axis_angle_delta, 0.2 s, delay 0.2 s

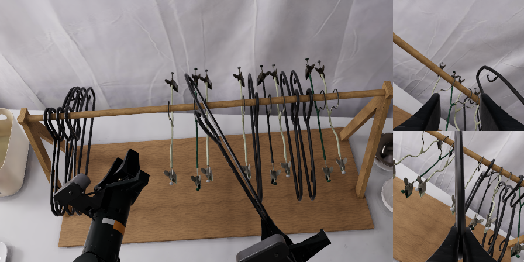R 266 -54 389, 90 28 -33, 40 -84 38, 4. L 354 217 442, 99 0 -12, 8 -72 69, 36. Camera 10 -1 1075, 55 12 -83, 10 -99 -8

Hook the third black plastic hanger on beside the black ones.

right position: 4.6 5.5 0.2; rotation: -0.87 -0.49 0.12 13.4; gripper: 0.0
left position: 0.0 -0.1 0.1; rotation: 0.47 -0.44 -0.77 0.3
